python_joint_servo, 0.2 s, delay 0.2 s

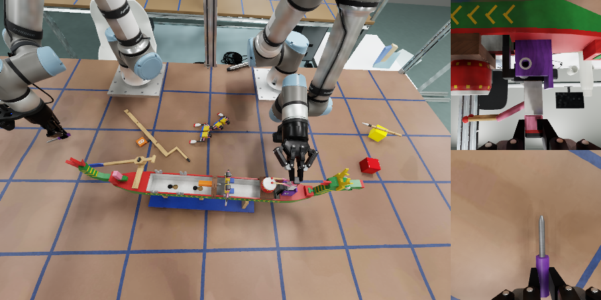R joints 43 -82 133 -142 -89 13, 374 -582 40, 1 -1 -100, -87 -49 0, 13. L joints -84 -121 -134 60 79 182, 618 259 205, 96 -7 -27, 7 100 -1, 18. Camera 816 17 706, -50 7 -86, 2 100 6
right.servo_j([0.742, -1.440, 2.326, -2.485, -1.555, 0.226])
right.gripper.move(0.013)
left.servo_j([-1.463, -2.109, -2.346, 1.044, 1.383, 3.173])
left.gripper.move(0.018)

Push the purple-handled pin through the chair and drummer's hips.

right.gripper.move(0.000)
left.servo_j([-1.461, -2.127, -2.346, 1.061, 1.383, 3.174])
left.gripper.move(0.000)
